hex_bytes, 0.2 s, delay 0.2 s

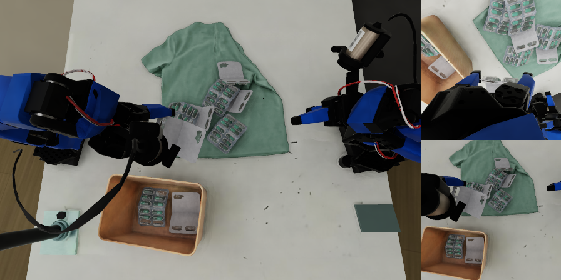R 151 426 154, -51 82 25, 85 43 32, 114. L -109 348 89, 37 93 -6, 49 -14 86, 56. Camera 498, -7 97 24, 100 7 0

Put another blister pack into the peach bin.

8008008008008008000007406B88C18E883CC7291B
